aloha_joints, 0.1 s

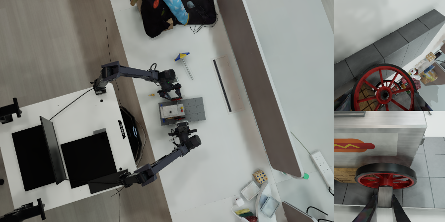R joints 14 119 85 -29 -47 -56, 427 -69 81, 12 79 -60, 99 -16 -2, 18. L joints -12 112 74 -10 40 -92, 450 91 81, 31 -73 -61, 81 -13 57, 75. Camera 334 -94 1469, 3 9 -100, 95 -30 0
[-0.211, 1.955, 1.285, -0.183, 0.694, -1.613, 0.81, 0.247, 2.071, 1.488, -0.498, -0.829, -0.976, 0.19]

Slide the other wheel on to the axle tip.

[-0.221, 1.956, 1.289, -0.181, 0.689, -1.614, 0.37, 0.247, 2.071, 1.488, -0.498, -0.829, -0.976, 0.00]
